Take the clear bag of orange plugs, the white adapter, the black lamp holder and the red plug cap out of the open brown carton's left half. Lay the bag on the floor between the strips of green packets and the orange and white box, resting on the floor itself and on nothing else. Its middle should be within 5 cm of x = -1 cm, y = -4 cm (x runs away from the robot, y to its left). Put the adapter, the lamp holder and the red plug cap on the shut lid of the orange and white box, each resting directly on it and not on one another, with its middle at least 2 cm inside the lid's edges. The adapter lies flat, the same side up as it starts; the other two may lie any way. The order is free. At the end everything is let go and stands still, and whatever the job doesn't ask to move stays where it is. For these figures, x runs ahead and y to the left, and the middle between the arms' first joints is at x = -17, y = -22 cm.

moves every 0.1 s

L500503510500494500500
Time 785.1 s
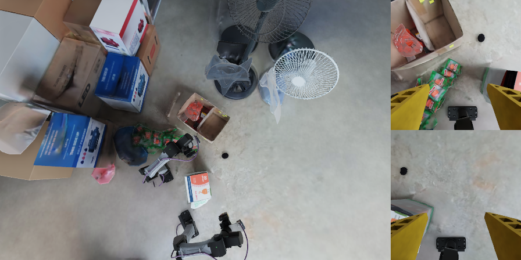C577 R555789167542588523545501411093 L492791289541589520547498412093

L500506520500488500500
L501512541499477500500
L501518559499467499500
L501522575499459499500
L501522582500456499500
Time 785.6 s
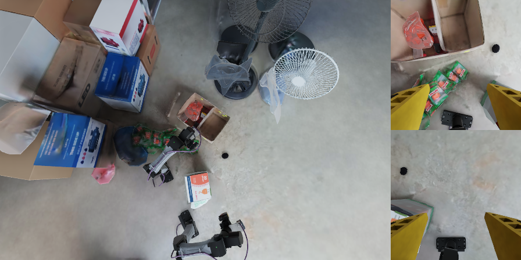C577 R555789167542588523545501411093 L492798305533590527571496430093

L501521587501454498500
L501516591503454497500
L500511593506455496495
L499510593506456496495
L498517588505457497495
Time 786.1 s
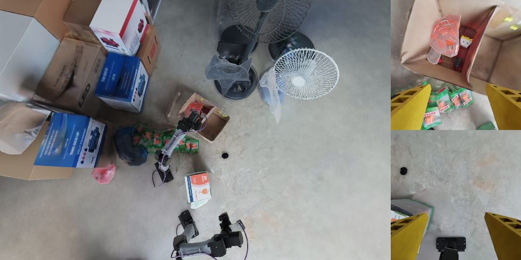C577 R555789167542588523545501411093 L494809338515591538597495475089

L497525583504458498500
L497536567503467499500
L496543554503476499500
L496548538503486500500
L499550533504491500500
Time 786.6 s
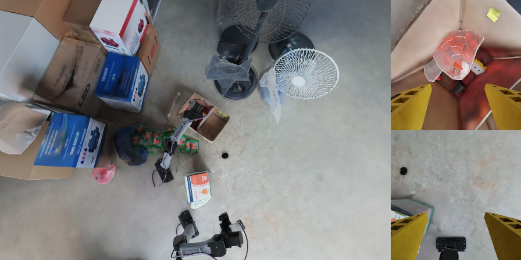C577 R555789167542588523545501411093 L496826359504591541600494505087

L500546526504494500500
L500541522503496501500
L498525517504496501500
L496511514504496501500
L495505511503496501500
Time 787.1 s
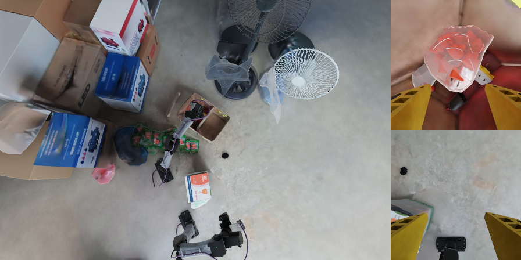C577 R555789167542588523545501411093 L498837364504591542600493506087

L493504509502496501500
L492505507501496502500
L492505506501496502500
L493505505501497502500
L496505503
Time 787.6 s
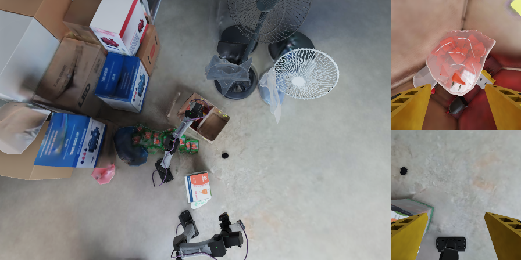C577 R555789167542588523545501411093 L496838365503590544599493508087

L498504501
L499503500
L499502499
hold
hold
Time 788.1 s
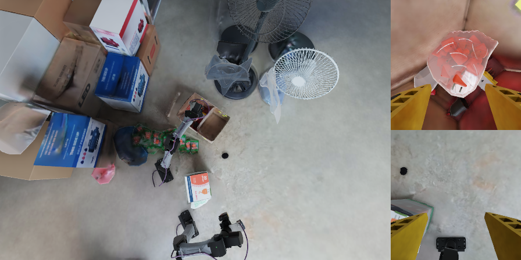C577 R555789167542588523545501411093 L496838366502590544599494509087

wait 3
L501510502499500500500
L501521504498501500500
L502532507497501500500
L502539508496501500500
L503533509497502499500
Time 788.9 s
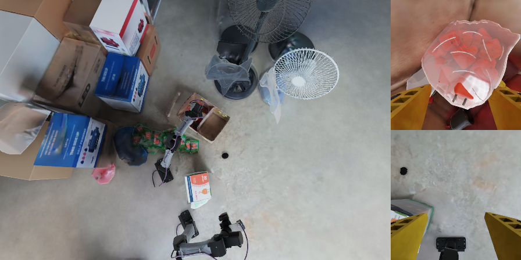C577 R555789167542588523545501411093 L495848367500591541599496510087

L505524508499502498500
L505517508500502498500
L502517509
L501514506
L499509504
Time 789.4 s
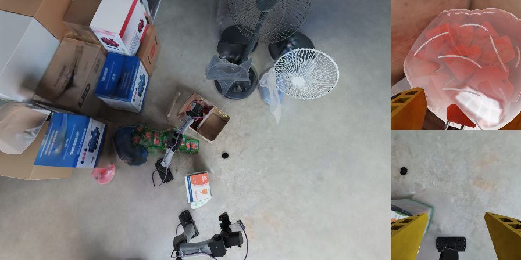C577 R555789167542588523545501411093 L497855370502591541599494510087

L498505502
L497503502
L497503502
L497503502
L498502501
L498502501
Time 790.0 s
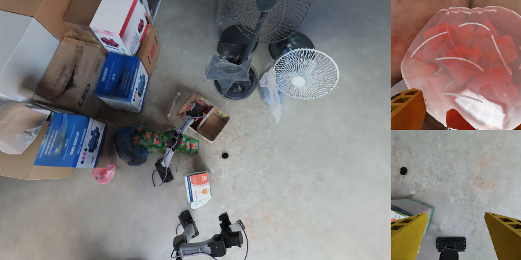C577 R555789167542588523545501411093 L497855370502591541599494509087

L497501501
L498500500
L498500500
L498500500
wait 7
L498500500500500500460
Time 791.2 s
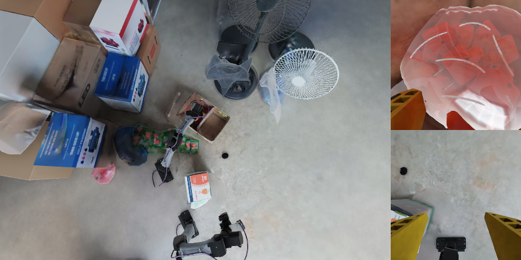C577 R555789167542588523545501411093 L497856370503591541599493508083

L499500500500500500460
L497500500500499501460
L497499500500499501460
L497499500500499501460
L498499500500499501460
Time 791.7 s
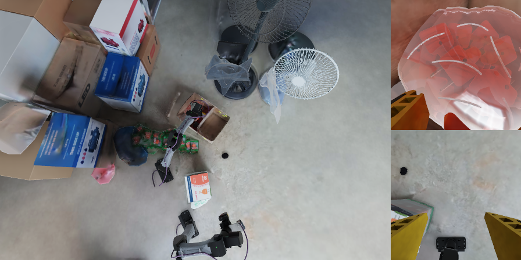C577 R555789167542588523545501411093 L497856371504591541599493507075

L498499500
L498499500
L498499500
L498499500
L498499501
L498499500
L498499500
L498499500
L498499500
L498499500
L498499500
L498499500
L498499500
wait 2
L501494497
L504489494
L506481491
L508472488
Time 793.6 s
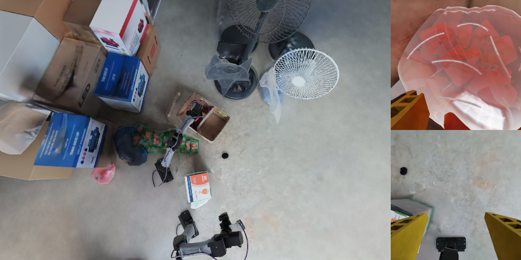C577 R555789167542588523545501411093 L497855370502592540600495508075

L510459485
L515445485502501498490
L520428487506502494490
L526413491511503490490
L529398494515503487490
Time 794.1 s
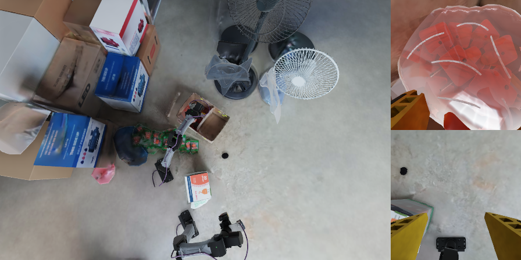C577 R555789167542588523545501411093 L492849364491594532599505512075

L531383496518503484490
L532379491521504482490
L530383484521505481490
L523406463516508483490
L518426450512511485490
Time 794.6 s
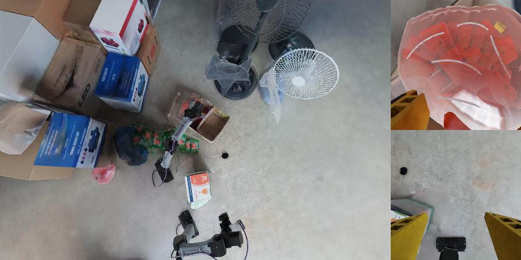C577 R555789167542588523545501411093 L492822359496590543599499512075

L512447433509514486490
L511459427509517485490
L513463426510519482490
L517463428511521480490
L519468428510523479490
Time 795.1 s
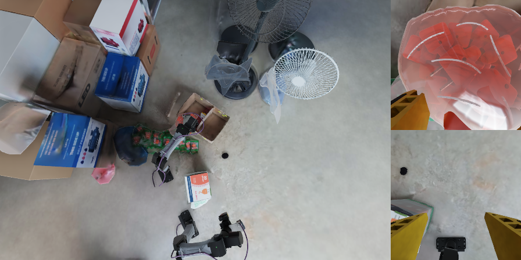C577 R555789167542588523545501411093 L482818327499592540600501502074

L520474428509525479490
L519484428508527479490
L519492427507528480490
L519501428505530480490
L520507429504532480490
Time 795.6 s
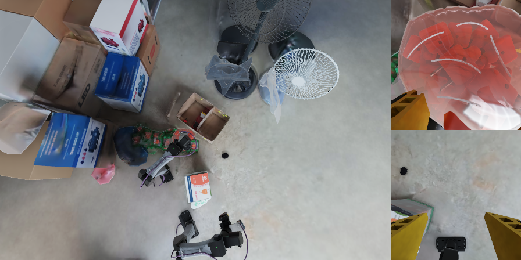C577 R555789167542588523545501411093 L474822296511592538598497478074

L520512430502535480490
L520516430501538480490
L520517429500542480490
L519519426498545481490
L518520430496546483490
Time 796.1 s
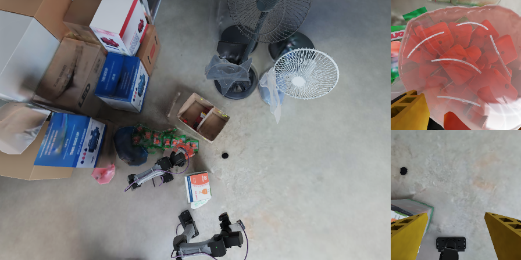C577 R555789167542588523545501411093 L469835270530591529580493441074

L516521433494546485490
L516525449493536488490
L517527460493526490490
L520522472493517490490
L525514480493512487490
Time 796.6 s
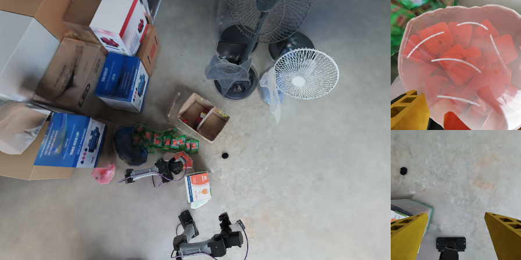C577 R555789167542588523545501411093 L464851257529595515560495420074

L531504485494508484490
L534500486494507483490
L533500486493507484490
L531501486493507485490
L530498486493507485490
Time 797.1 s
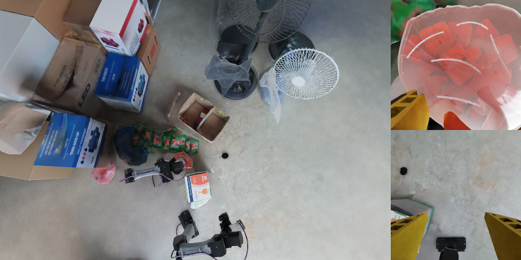C577 R555789167542588523545501411093 L464856257528595515560495420074

L530496486493508485490
L528495485493508486490
L528495485493508486490
L527494485493508486490
L527494485493508486490
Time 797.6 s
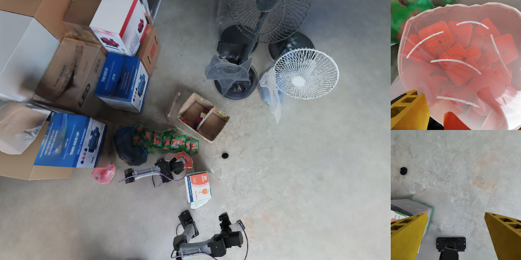C577 R555789167542588523545501411093 L465856257529594515560494420074

L525494485493507487490
L523493486494507488490
L520492488494506489490
L517492491495504491490
L513493495497502493490
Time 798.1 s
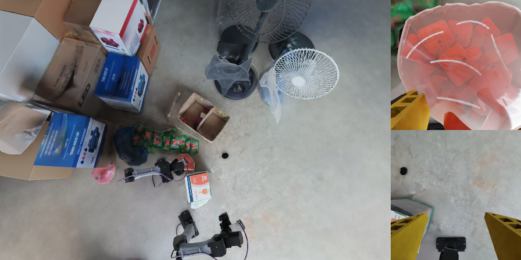C577 R555789167542588523545501411093 L470856254537592508554485417074

L508495498499501496490
L504497500
L502498501
L501498501
L500498501
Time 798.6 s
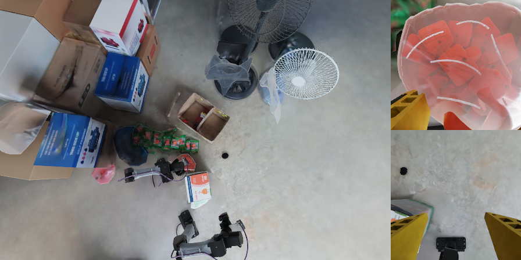C577 R555789167542588523545501411093 L471855254540591507553483417074

hold
L500498501
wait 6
L500499501500500500515
L500499501500500500515
L500499501500500500513
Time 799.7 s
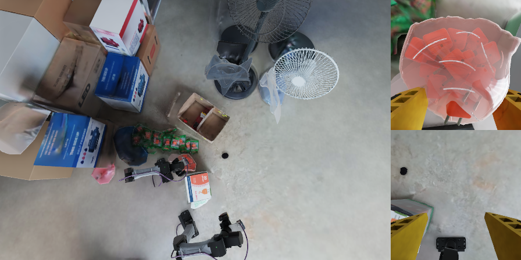C577 R555789167542588523545501411093 L472854254542590507553482417087

L497503500
L495505499
L495505499
L495506499
L495505499
L495505499
L495505499
L495505499
L495505499
L496505499
L496505499
L496505499
L496504499
L497503499
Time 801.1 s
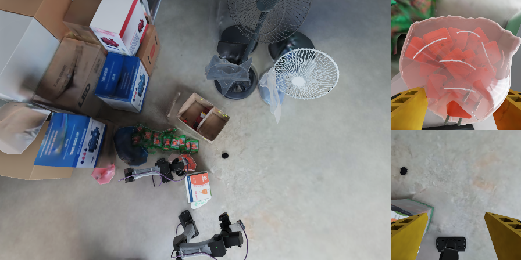C577 R555789167542588523545501411093 L472854254541591507553483417087

L498502500
L498501500
hold
hold
hold
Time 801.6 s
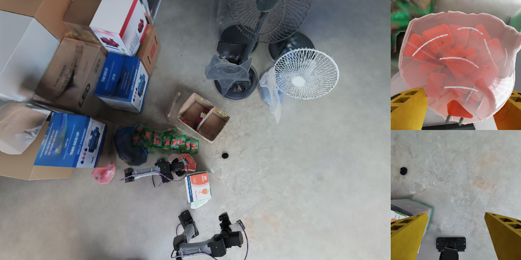C577 R555789167542588523545501411093 L471855254540591507553483417087

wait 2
L501488500
L501476500500502499500
L502453502
L505434504501502498500
L507431517502496499500
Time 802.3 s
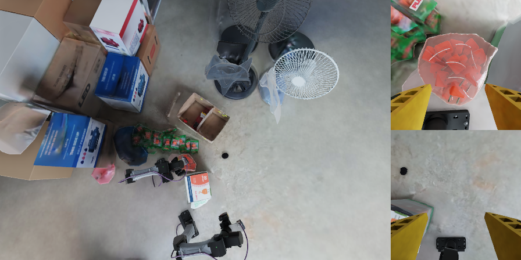C577 R555789167542588523545501411093 L473841256542591509553484417087

L505439529502489502500
L506451546503483505500
L509456556504482505500
L512459564505484505500
L514460568506486504500
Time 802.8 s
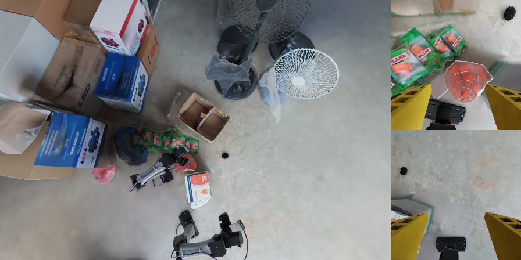C577 R555789167542588523545501411093 L476822277531593521575490434087

L513464572506490504500
L511469575507492504500
L507476579508494505490
L507480580508496505490
L506485583508497506488
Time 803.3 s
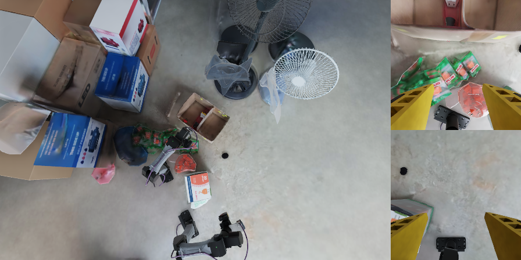C577 R555789167542588523545501411093 L480815307520595525583497445076

L505487586509498506493
L504489587509500506490
L504489588509502506493
L503495585508504507489
L502502580506505508492
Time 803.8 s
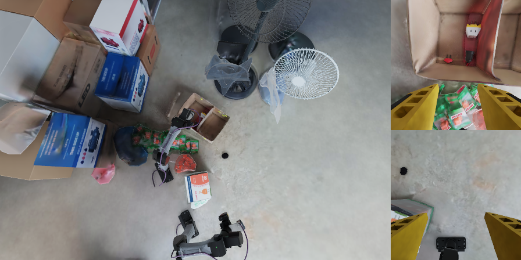C577 R555789167542588523545501411093 L482814342514594532584506446060

L499520561499505510494
L498534547492505512500
L496549525485504512500
L496557511482503512500
L494560499481501512500
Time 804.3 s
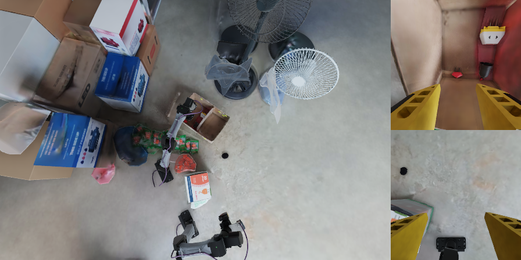C577 R555789167542588523545501411093 L483831358505598519580507441056

L494558495481501511500
L495546496485501509500
L495535496489501507500
L495518497493500505500
L496506498497500504500
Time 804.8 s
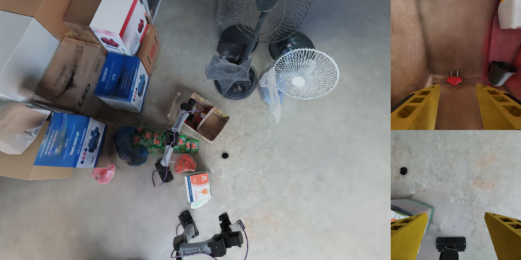C577 R555789167542588523545501411093 L482847358498600502579503439056

L496501499499500503500
L496502498499500503500
L496502498498500503500
L496502498498500503500
L496502499
L497503499
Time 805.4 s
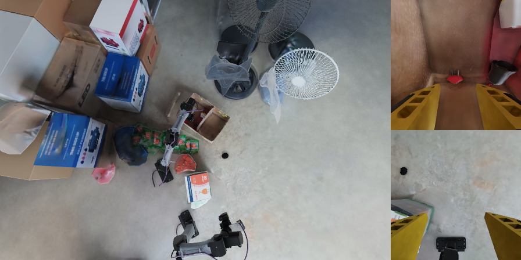C577 R555789167542588523545501411093 L482847357496600502579504439056

L498503499
L499502500
hold
hold
hold
